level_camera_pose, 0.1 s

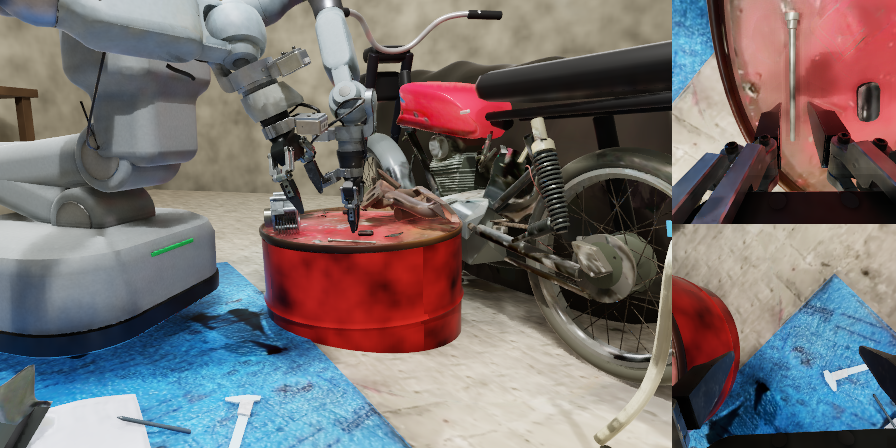R -41 119 816, 39 92 9, -28 21 -94, 101. L 44 226 1136, 5 100 8, 29 -9 95, 21. Camera 267, 0 19 98, 100 0 0
R490530454539592509472521406101 L511557534505600508529491595021

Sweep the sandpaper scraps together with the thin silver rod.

L510563534504600507528492596021
